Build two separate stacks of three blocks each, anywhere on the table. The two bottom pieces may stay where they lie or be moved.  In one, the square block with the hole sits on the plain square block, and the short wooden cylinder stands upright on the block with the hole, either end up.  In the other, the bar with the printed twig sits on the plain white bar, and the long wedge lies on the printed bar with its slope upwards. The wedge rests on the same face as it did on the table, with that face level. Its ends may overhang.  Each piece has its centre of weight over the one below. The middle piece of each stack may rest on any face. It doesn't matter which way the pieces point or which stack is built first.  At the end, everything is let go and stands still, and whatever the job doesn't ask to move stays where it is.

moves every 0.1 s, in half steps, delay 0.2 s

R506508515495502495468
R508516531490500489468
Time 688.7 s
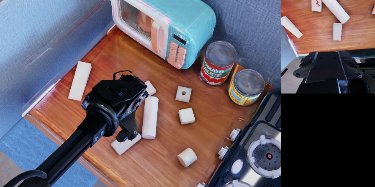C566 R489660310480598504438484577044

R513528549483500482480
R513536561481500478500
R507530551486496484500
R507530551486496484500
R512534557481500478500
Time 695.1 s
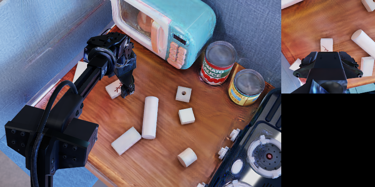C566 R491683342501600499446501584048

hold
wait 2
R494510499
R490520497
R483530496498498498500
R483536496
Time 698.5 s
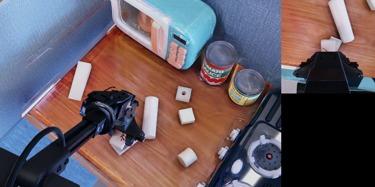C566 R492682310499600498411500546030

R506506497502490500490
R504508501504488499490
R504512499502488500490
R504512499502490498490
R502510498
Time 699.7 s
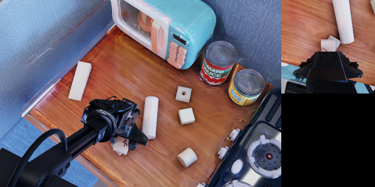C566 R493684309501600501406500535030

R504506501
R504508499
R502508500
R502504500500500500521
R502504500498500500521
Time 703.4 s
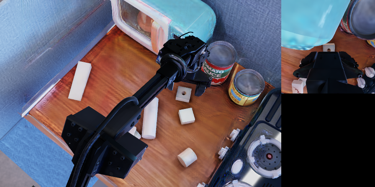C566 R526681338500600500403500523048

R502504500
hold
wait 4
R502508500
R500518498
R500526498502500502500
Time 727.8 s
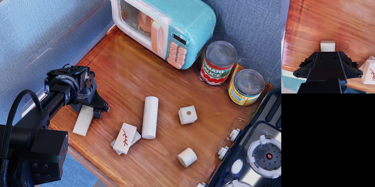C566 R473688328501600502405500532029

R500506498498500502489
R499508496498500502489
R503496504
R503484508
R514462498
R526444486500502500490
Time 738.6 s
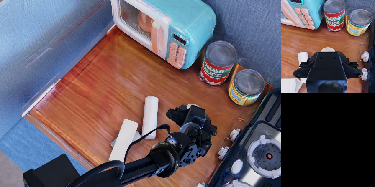C566 R529671322518566573406490533029

R501506520530488486490
R501508508517494492490
R500514502515494492490
R498514502521490489490
R500516500519492491490
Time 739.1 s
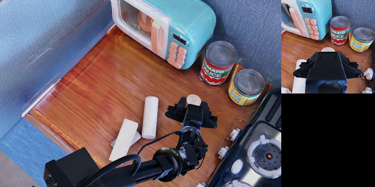C566 R528672327516544588402497519029

R501518496513496494490
R501516496510498497490
R501518496510498497490
R499514496508498497490
R501508496
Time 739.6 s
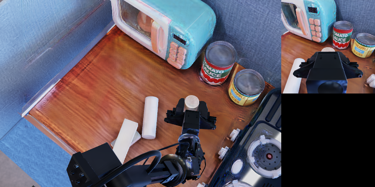C566 R528675327514534593401501515029

R501502496
R502498498
hold
hold
hold
hold
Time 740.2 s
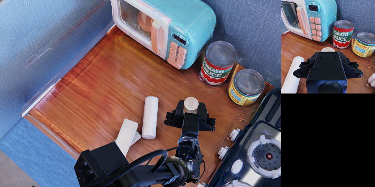C566 R528676327514533593401501514029

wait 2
R500506500
R502514498
R500514500
R500510500
R502504500500500500521
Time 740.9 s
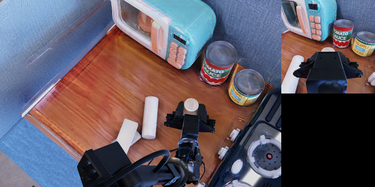C566 R528678326514533593401500515029

R500502502500500500521
R500500502500500500515
hold
hold
hold
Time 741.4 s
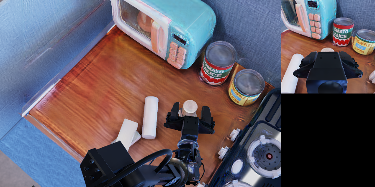C566 R528678326514533593401500515049

hold
R502490498
R502478498
R501458490
R499440482
R508428473
R517424465
R533428459
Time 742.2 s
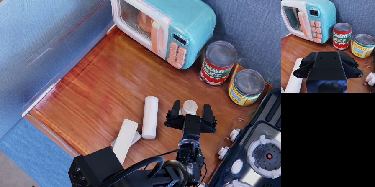C566 R528668323512532594401498514049

R540436456
R534460467
R525472480501502494500
R513484490
R511486492
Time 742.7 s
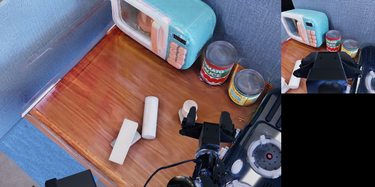C566 R535660315514534593401498515049

R513484492
R509486493
R503488495
R502492500
R500492500
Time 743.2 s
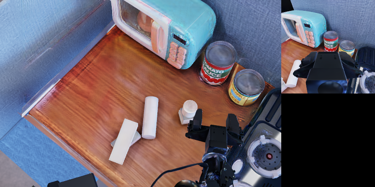C566 R536658314514533593401499516049

R500492500
R500492500
R500494500
R500496500
hold
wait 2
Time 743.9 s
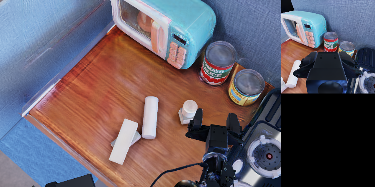C566 R536658314514533593401499515049

hold
hold
hold
hold
hold
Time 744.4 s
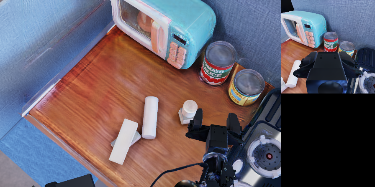C566 R536657314514533593401499515049

hold
hold
hold
hold
hold
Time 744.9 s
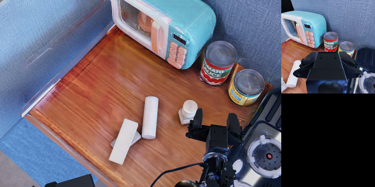C566 R536657314514533593401499515049

done
